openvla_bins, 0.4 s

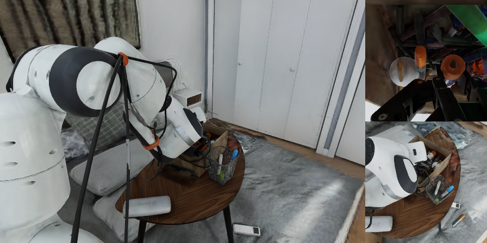R 76 86 953, 41 42 81, -82 -22 53, 26. Camera 586, -5 -89 -46

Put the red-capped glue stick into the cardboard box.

128 128 128 128 128 128 113
